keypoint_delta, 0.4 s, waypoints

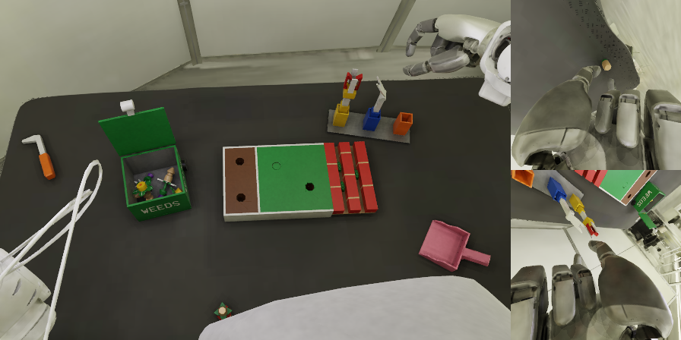R 283 538 495, -46 87 17, -29 3 -96, 28, tips -49 -72 197, -46 -107 197, -28 -73 100, -8 -77 94, 10 -85 84. L -410 711 27, 4 94 -34, -99 0 -12, 26, tips -49 75 194, -47 109 192, -28 77 99, -7 79 94, 11 86 83. Camera 766, 0 89 45, 100 0 0

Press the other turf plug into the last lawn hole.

R500500500501499505499500496t500500500i500501500l500500500 L500511495494499500503499501t500500500i500500500
